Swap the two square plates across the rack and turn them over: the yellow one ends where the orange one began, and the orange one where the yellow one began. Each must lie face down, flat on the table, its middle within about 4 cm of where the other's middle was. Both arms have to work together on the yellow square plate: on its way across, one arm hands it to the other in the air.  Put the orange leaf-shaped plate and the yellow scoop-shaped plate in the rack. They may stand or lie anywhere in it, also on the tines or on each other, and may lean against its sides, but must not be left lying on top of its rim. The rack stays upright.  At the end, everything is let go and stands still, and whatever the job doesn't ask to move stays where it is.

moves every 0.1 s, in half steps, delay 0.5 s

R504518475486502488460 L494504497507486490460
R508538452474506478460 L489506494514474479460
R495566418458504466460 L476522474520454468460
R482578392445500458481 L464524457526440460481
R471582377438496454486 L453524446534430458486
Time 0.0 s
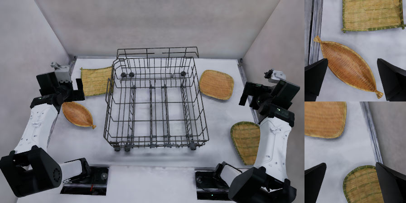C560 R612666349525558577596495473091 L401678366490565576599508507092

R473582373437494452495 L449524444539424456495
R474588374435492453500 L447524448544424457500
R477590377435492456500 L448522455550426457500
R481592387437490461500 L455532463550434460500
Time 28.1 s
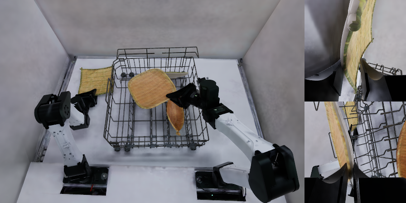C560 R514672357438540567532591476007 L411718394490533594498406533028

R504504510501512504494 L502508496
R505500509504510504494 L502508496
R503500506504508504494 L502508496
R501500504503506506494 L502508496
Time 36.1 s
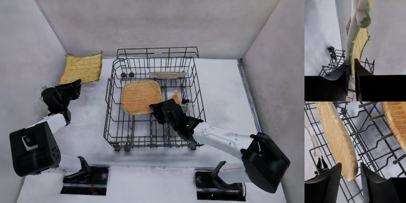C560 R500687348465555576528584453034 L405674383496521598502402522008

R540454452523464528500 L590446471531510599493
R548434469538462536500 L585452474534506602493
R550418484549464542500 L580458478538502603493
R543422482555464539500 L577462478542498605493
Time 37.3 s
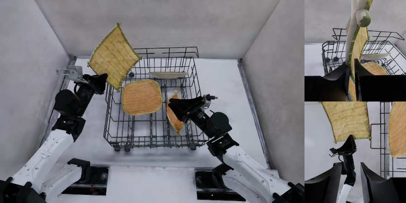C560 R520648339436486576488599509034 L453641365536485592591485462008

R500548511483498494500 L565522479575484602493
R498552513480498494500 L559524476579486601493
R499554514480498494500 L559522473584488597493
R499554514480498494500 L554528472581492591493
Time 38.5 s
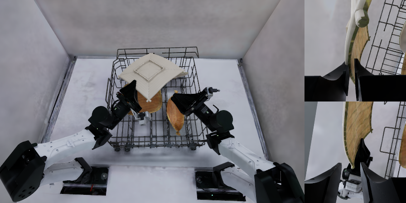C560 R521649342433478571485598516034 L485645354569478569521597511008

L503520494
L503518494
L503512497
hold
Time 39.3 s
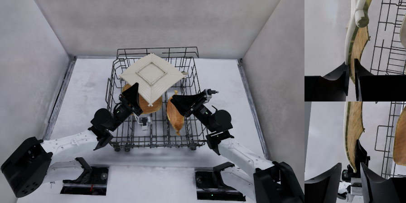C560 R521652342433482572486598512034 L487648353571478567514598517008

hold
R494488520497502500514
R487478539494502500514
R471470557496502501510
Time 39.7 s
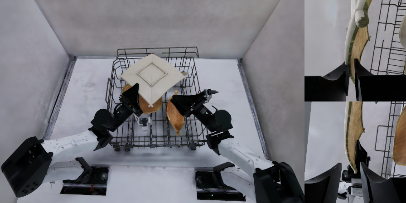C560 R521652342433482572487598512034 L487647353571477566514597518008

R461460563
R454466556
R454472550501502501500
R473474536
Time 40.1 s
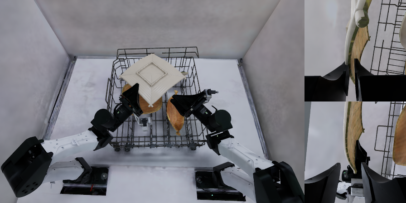C560 R521653344433484572487599510047 L487647353571477566515597518008

R489474524504504502500
R501476513506506503500
R501476510506506503500
R501476510506506503500
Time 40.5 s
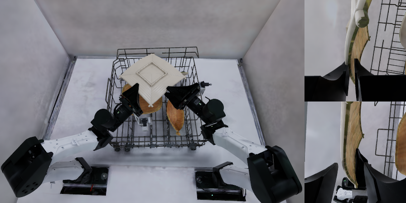C560 R513650352431486571487599507047 L487647353571477567515597518008

R502478509506504503500
R501480507504504502500
R501486504
R500492503
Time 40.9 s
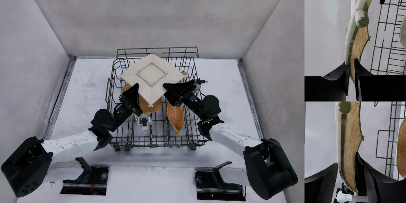C560 R512650354431486571487599507047 L487647353571477567515597518008

hold
hold
hold
hold
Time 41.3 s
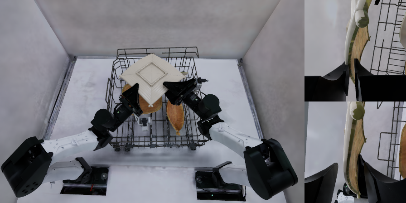C560 R512647355433484572486599509047 L487647353571477567515597518008

hold
R500496497
R500496497
R500496497503500500460
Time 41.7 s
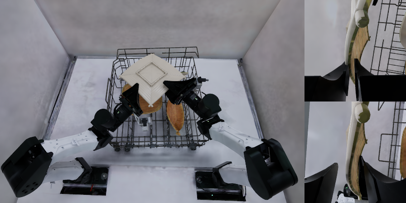C560 R512647355433484573486599509047 L487647353571477567515597518008

R500496497503500500460
R500496497503500500465
R500496497503500500492
R500496497503500500493
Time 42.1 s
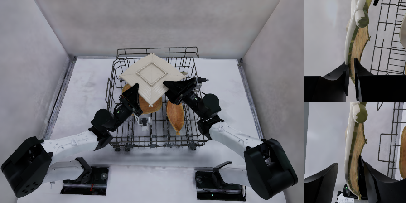C560 R512648355433485573486599508047 L487647353571477567515597518008

R500496497503498500493
R500496497
hold
R500496497
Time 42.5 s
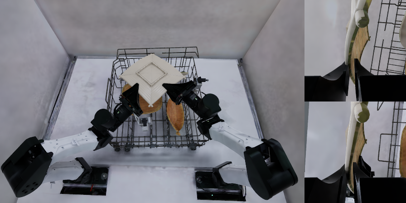C560 R512648355433485573486599508008 L487647353571478567514597518008

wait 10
R502478496507500505493 L504558504482502513529
R502456493514500509493 L508614509465502527529
R503460494514500509493 L492620494465500527525
R506460497512502508493 L474624481465500527500
R508462500512504508493 L438634462461492525500
R508462503511506509493 L411646454455484525500
R508458500512506510493 L411666460439468531500
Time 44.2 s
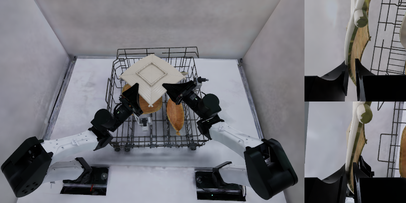C560 R511648355432484571487599509008 L487647353571478567514597517034

R507454499514504512493 L422680468425456537500
R532450508519512512493 L446670468416448539500
R554450518524518511493 L455664463413444542500
R599452534525536512493 L463628463419440539500
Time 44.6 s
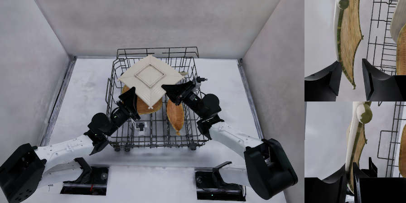C560 R511648354430484570488599510008 L482652348572483568511599513036

R637456548523554514493 L465594465428436537500
R662464546519570518493 L469582469435434536500
R672464542516582520493 L469578472440434539500
R674460535515586525493 L468580477450432540500
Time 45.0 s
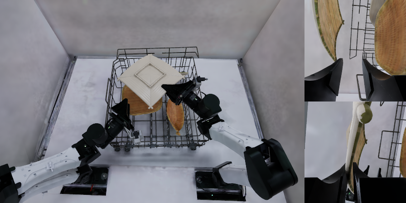C560 R512646354431481570487598514008 L475665339562508578505599486036

R674458533516590526493 L468572483460432539500
R676466531514590527493 L475572493476434539500
R679476529512590527493 L479574501486436538500
R676488528510586526493 L477574505496446537500
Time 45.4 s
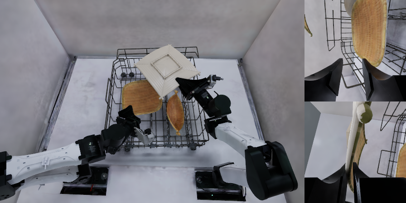C560 R531644362451475584488597522008 L480669334543535583505591459036

R673498528507582526493 L479566506500456535500
R660520535502572520493 L469544504503472530500
R648536540496562517493 L465524500503484527500
R631550548490540507493 L459510497502490526500
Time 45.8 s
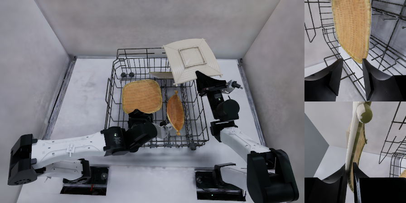C560 R553641368488469594490595529008 L486675334517551584511584447036

R617554553489522500493 L462508497500492524500
R590566553485494492493 L462508497500494524500
R560580551479468486493 L462508497500494524500
R527594541477446483493 L462510497500494524500
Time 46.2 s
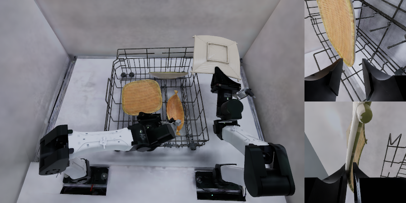C560 R575647374522474594493596529008 L489683335503553585514584447036

R504598531477432481493 L462510497502494526500
R495588527485434481493 L465510497500494524500
R495576524491438481493 L469512496499496523500
R498580518498456486493 L478512496498498518500
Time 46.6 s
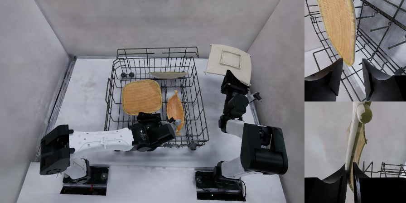C560 R593664381530489595496599513008 L488682335502553585514584447036

R504586516503472489493 L483506496498498513500
R505600506498486491493 L490502498498500507500
R507612499490496495493 L496502498
R510598493480500496493
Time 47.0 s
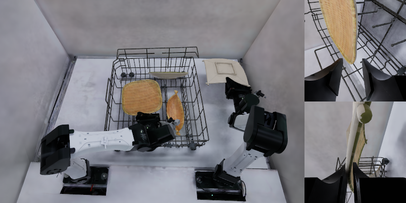C560 R597683386502505600498600495008 L486683335497552586511585449036

R514586492476504495493
R515592489463504496493
R513614482451506497493
R512614481449506498493
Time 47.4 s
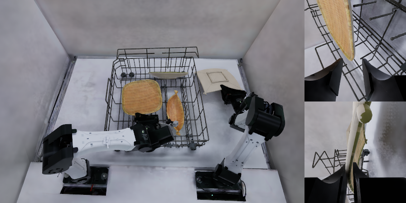C560 R596704387489514598498599486008 L484684335494552585506585448036

R512608481450508499493
R511606476453510499493
R511606474453510499493
R510606472455510498493
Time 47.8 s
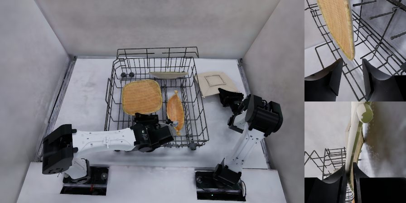C560 R596706387488514598501599486008 L484684335494552585506585448036

R508608471455510498493
R508608471456510500493
R510608469456510500493
R508608471456510500493
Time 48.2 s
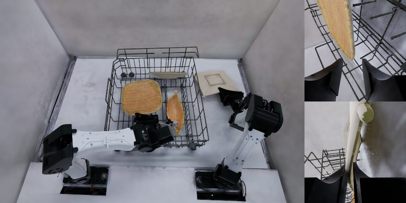C560 R597706389486516598502599484008 L484684335494552585506585448036

R508604471457510501492
R508600471457512504492
R507594472460512507491
R507584475464512508490
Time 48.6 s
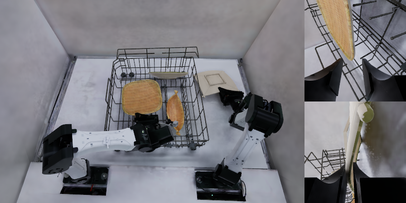C560 R597706389486517598503599483008 L484684335494552585506585448036

R506570480470510509488
R506556483476508509486
R505544487478508509485
R505532490484506509484
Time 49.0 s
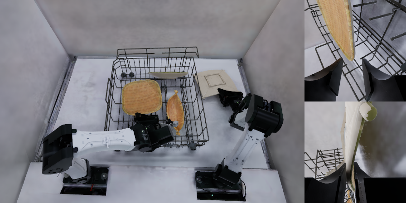C560 R597710388487522597507597478013 L484683335494552585506585448036

R503524492488506508483
R503514494493504507482
R500506497497502506481
R501502499498502504480
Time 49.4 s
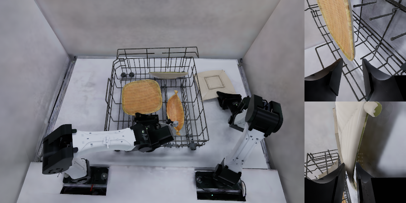C560 R597716386489530595505595471018 L484683335494552585506585448036

hold
hold
L505506512500500497492
L512512525500500494492
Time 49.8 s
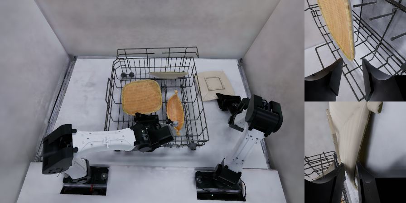C560 R597719385490534593503594466020 L484683335494552585506585448036

L511518536500498494494
L505526541
L495530545
L494530544
L490528539
L487526536499496501500
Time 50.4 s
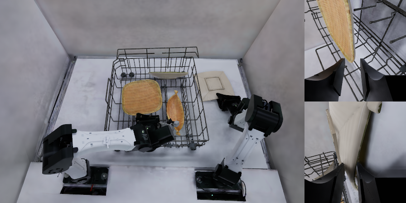C560 R597719385490534593503594466020 L486684336497552585508585449028

L489520526
L494512517
L495508510
L497506508
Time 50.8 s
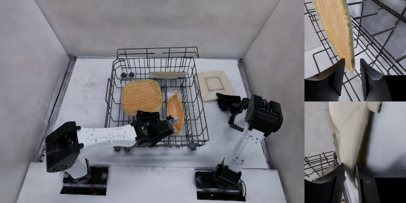C560 R597719385490534593503594466020 L485688342496552585508585448028

L495506507
L495506507
L494506505
L494504505
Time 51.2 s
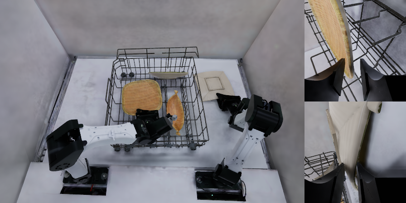C560 R597719385490534593503594466020 L484689344495553585508585448028

L497502503
hold
hold
hold
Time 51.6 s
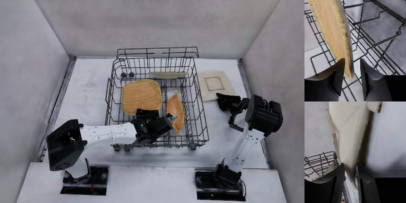C560 R597719385490534593503594466020 L484690345494553585508585448028

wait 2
R500502497497500503514 L500500500500500500472
R499506496497500503507 L499500499500500500472
R498508480491500502507 L496500498501500501484
R497514462486498505500 L494504497499500501494
R498514436476500506500 L493478501503498500494
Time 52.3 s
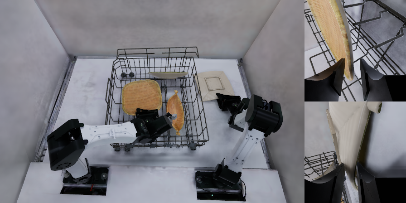C560 R597719385490534593503594466020 L484690345494553585509585448028

R497516411468500510500 L493450504509496498494
R481496406467496514500 L491436502507496499494
R460474412468492519500 L492426500504496499494
R448430431478488520500 L487402501506494497495
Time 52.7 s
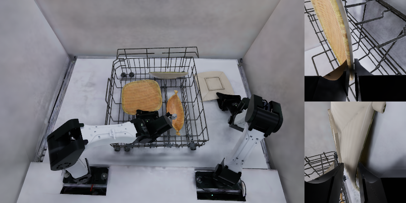C560 R598718385492535593504594466025 L484689346493551586507586449007

R444390448489484518500 L486376505510492493495
R454364477508482514500 L477332519523482481495
R468338510529482508500 L466298531532472470495
R480342540546482506500 L443292547541460456495
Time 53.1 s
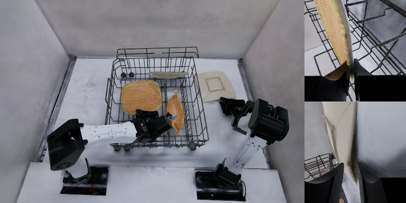C560 R601718374500548587504587452026 L483688345491552585503586448006

R485352557554482505500 L420296558549448450495
R487358569556482505500 L394326562553438443495
R487358572559482502500 L383346565554434437495
R490356575559482502500 L380374564557434429495
